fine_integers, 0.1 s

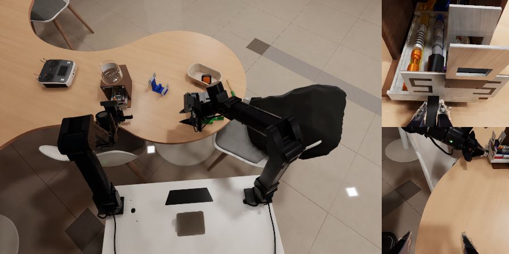R 317 4 159, 4 89 -46, 100 -5 -1, 44. L 462 331 24, 90 1 -44, 1 -100 0, 10. Camera -139 -7 927, 47 -2 -88, -7 -100 -1
31652,447,15881,-16006,-15072,-9596,4364,46160,33109,2355,-26561,-166,-16656,980

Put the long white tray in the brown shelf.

31657,442,15867,-16012,-15082,-9594,4380,46487,33210,1893,-26559,-380,-16586,0
